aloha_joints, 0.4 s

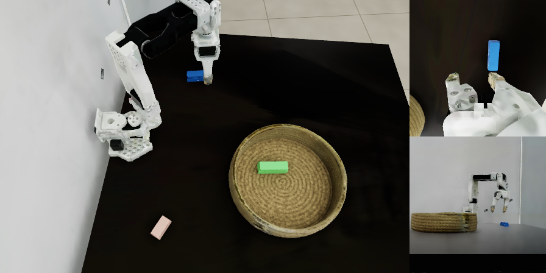R joints -41 0 6 83 -128, -119 147 69, -1 1 -100, -100 0 1, 42. Camera 284 125 540, -46 2 -89, 5 100 -1
[-0.723, -0.007, 0.099, 1.457, -2.240, 0.37]

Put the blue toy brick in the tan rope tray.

[-0.832, 0.082, 0.087, 1.390, -2.355, 0.38]
